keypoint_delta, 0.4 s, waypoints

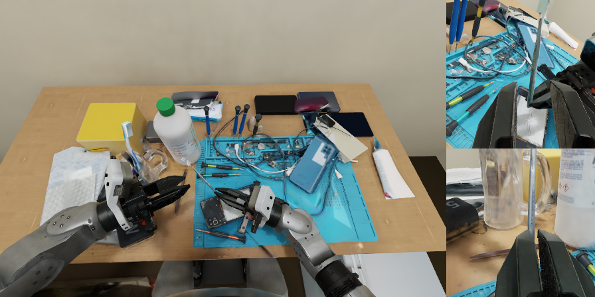R -1 406 99, -92 1 39, 39 1 92, 3. L -70 335 99, 86 18 48, 51 -38 -78, 20. Camera 501, 2 89 46, 100 -2 0

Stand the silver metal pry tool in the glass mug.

R500500500502500504498500496 L516478518502500496498504503
